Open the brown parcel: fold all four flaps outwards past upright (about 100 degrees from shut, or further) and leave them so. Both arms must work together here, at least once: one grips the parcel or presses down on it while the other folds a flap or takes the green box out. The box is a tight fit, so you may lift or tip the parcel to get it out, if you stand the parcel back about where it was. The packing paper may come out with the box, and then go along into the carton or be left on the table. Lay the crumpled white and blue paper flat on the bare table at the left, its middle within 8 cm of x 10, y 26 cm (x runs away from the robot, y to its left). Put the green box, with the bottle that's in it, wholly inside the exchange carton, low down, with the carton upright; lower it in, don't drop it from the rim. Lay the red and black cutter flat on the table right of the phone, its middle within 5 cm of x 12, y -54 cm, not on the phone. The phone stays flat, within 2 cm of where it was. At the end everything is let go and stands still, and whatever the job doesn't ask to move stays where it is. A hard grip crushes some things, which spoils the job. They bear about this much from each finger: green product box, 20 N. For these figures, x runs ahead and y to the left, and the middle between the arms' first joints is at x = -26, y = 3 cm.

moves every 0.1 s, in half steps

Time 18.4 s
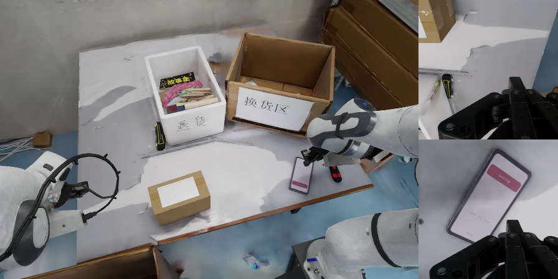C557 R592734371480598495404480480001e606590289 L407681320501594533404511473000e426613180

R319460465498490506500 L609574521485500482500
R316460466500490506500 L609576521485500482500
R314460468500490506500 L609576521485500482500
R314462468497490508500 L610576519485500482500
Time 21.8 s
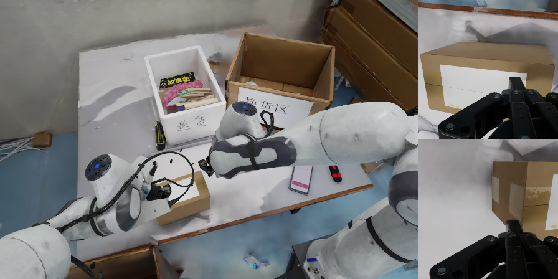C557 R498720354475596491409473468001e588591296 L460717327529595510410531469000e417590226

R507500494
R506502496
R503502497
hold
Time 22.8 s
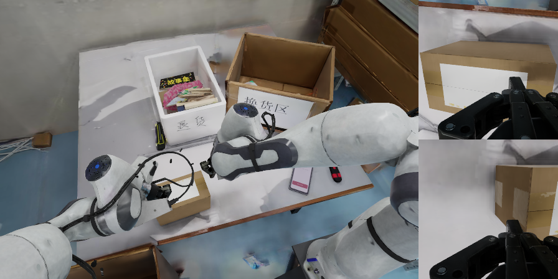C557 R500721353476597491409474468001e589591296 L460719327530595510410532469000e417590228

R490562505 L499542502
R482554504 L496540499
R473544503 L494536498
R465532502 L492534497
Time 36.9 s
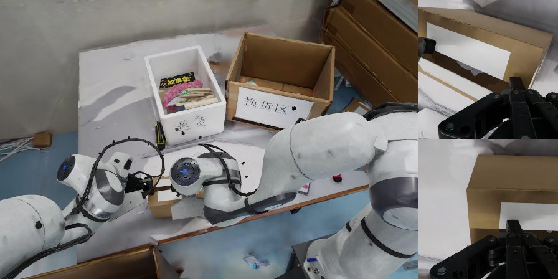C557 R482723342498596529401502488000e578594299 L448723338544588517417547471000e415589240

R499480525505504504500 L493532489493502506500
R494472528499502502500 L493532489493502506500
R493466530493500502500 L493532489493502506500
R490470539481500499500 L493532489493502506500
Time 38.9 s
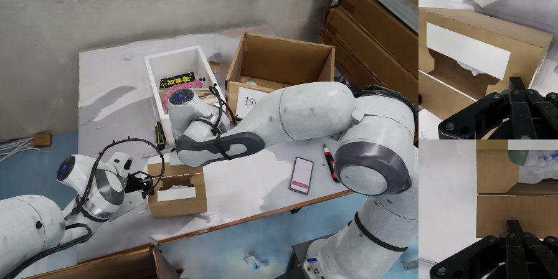C557 R481718365503600497401502489000e573600313 L448723338544588517417547471000e415589240

R481514499487500501500 L493532489493502506500
R482512498487500501500 L493532489493502506500
R482512498489500502500 L493532489493502506500
R483512500490500503500 L493532489493502506500
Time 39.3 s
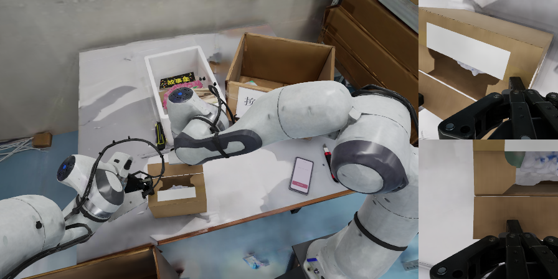C557 R480719365502600494401501489000e572601315 L448723338544588517417547471000e415589240

R487510501493500502500 L493532489493502506500
R494506500 L493532489493502506500
R496502499 L493532489493502506500
R500498496 L493532489493502506500
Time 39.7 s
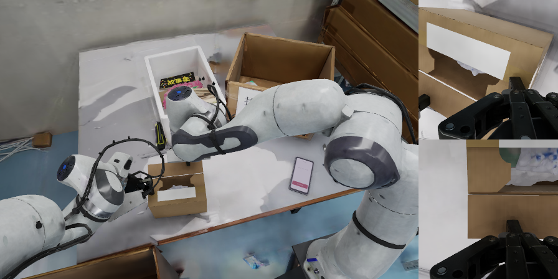C557 R478720365502600491401501489000e571602317 L448723338544588517417547471000e415589240

R502494494 L493532489493502506500
R503494497 L493532489493502506500
R505496498 L493532489493502506500
R506496500 L493532489493502506500
R506496500 L493532489493502506500
R506496500 L493532489493502506500
R506496500 L493532489493502506500
R507496498 L493532489493502506500
R505496498 L493532489493502506500
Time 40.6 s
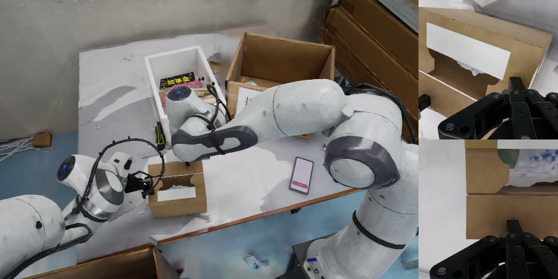C557 R478720365502600491401500489000e571602317 L448723338544588517417547471000e415589240

R505496498 L493532489493502506500
R505498498 L493532489493502506500
R505500498 L493532489493502506500
R505502498 L493532489493502506500
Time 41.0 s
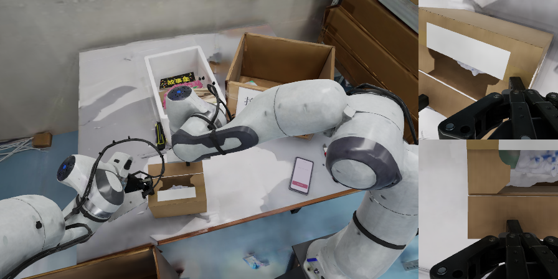C557 R478720365502600491401501488000e571602316 L448723338544588517417547471000e415589240

L493532489493502506500
L493532489493502506500
L493532489493502506500
R497500503 L493532489493502506500
R497500503 L493532489493502506500
R491498490494500500500 L493502489493502506500
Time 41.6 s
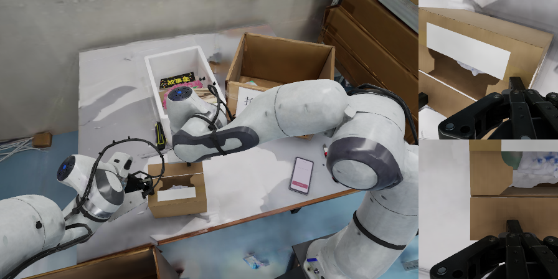C557 R479720364502600491401501489000e572602316 L448723338543588517416547471000e415589240

R484496475487500500500 L493472489493502506500
R483494472485500499500 L493462489494500504500
R475492463482496498500 L494468504495512502500
R469492457477496498500 L494478517496526499500
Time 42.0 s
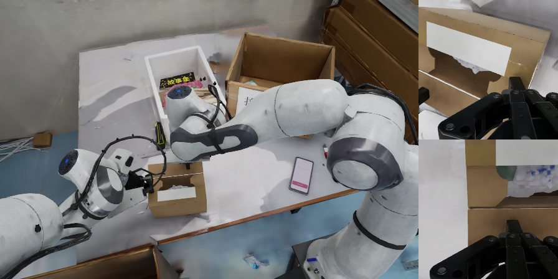C557 R478719360502599484400501491000e571602316 L448721340542590514414544473000e415589241

R476506438467494496500 L492490529496534499500
R481522425457494495500 L488504538497538501500
R484530439463496497500 L486514533495532502500
R483538464473496499500 L489526519494522504500
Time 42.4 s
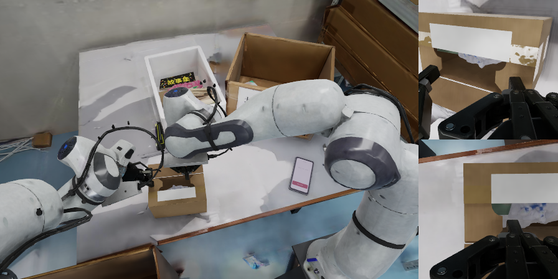C557 R478719349505595469401502490000e570603317 L447720345544589509412545487000e416590246

R484538481481496499500 L489530507492512504500
R483542489487496501500 L489530496495508502500
R481544493489496502500 L488524491496506500500
R482540491493496502500 L488522493
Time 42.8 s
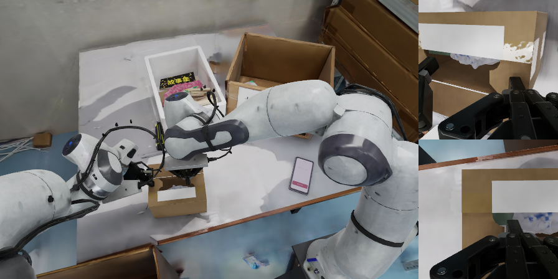C557 R479724347506593465401502490000e569604319 L447724346544590507411544490000e418591251

R481536489495496502500 L486528491
R485528477495496502500 L486528491
R488524468 L487528489493500502500
R492518465 L487528489493500502500
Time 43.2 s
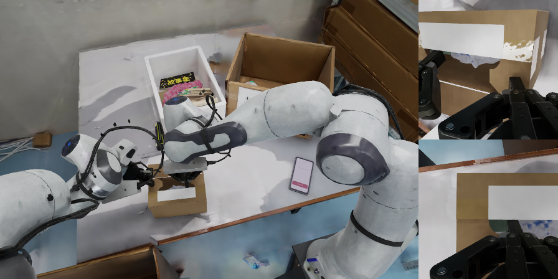C557 R478726344506593464401502489000e568605320 L447724347545589507411545491000e417591251

R493512466 L487528489493500502500
R494496470 L488528487493500502500
R493482478 L488528487493500502500
R495468485 L488528487493500502500
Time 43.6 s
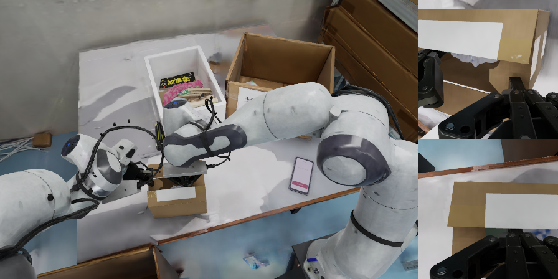C557 R477726341505593463401501488000e568605319 L447724347545589507411545491000e418591251

R497456486 L488528487493500502500
R503452475504500501500 L488528487493502502500
R504450465508500501500 L488528487493502502500
R510466438517500500500 L488528487493502502500
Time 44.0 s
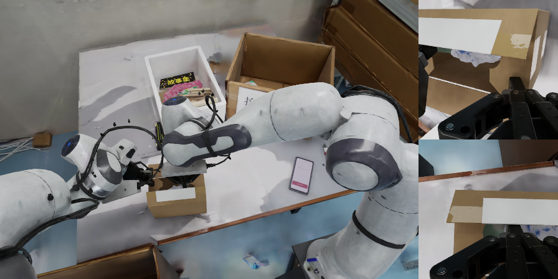C557 R477720339504593464401500488000e571602315 L447724347545589507411545491000e418591251

R514480416525500501500 L488528487493502502500
R513494424525500501500 L488528487493502502500
R516512423531500503500 L488528487493502502500
R518526428535500502500 L488528487493500502500
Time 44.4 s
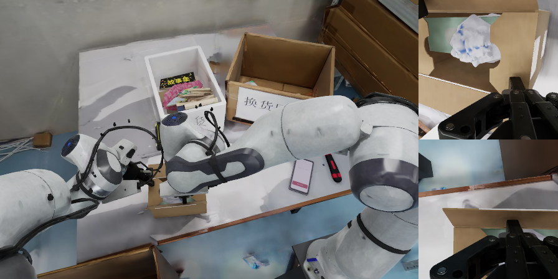C557 R477718326502597474401499489000e575597306 L447724347545589507411545491000e418591251

R518532440535498502500 L488528487493500502500
R516532461534498500500 L488528487493500502500
R510526484533498502500 L488528487493502502500
R505486504532496488500 L488528487493502502500
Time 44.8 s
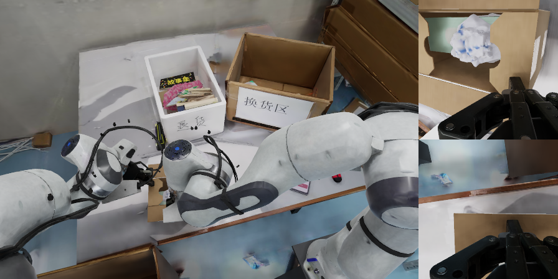C557 R480723319502599489401501489000e577595299 L447724347545589507411545491000e418591251

R503450510531496473500 L488528487493502502500
R492456533524496475500 L488528487493502502500
R476468553516498485500 L488528487493502502500
R471492566509498493500 L488528487493500502500
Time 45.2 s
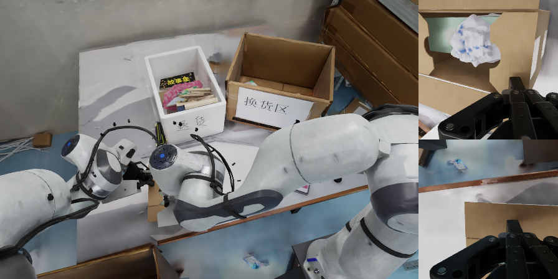C557 R480717322511599499401511489000e577595298 L447724347545589507411545491000e418591251

R477510556507498494500 L488528487493500502500
R477520551505496493500 L488528487493500502500
R473522543502496494500 L488528487492502504500
R472520541502494494500 L488528487492502504500
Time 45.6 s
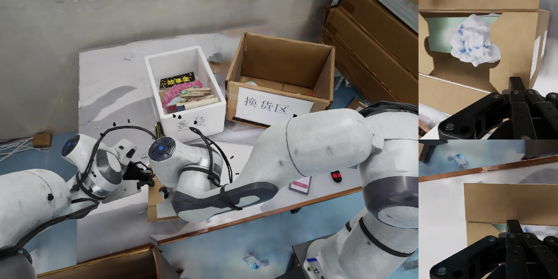C557 R480717328512599500401512491000e575595300 L447724347545589507411545491000e418591251

R472518541502494494500 L488528487492502504500
R475516540502494494500 L488528487492502504500
R475514538502494494500 L488528487492502504500
R478514537502492494500 L488528487492502504500
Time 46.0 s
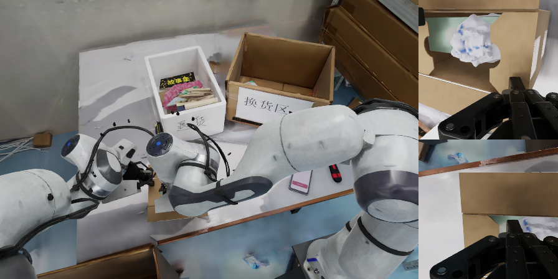C557 R479718331512599500401512492000e573597303 L447724347545589507411545491000e418591251

R478514537502492494500 L488528487492502504500
R479514533504492495500 L486528486492502504500
R481514527503492497500 L486528486492502504500
R481512523503492497500 L488528487492502504500
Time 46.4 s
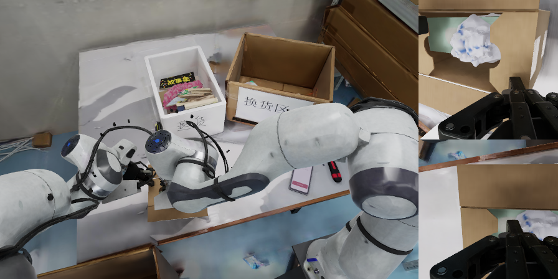C557 R478719333513599500401513492000e572597304 L447724347545589507411545491000e418591251

R482512519503492497500 L488528487492502504500
R482510519503492497500 L488528487492502504500
R482512519503492497500 L488528487492502504500
R484512513501494496500 L488528487492502504500
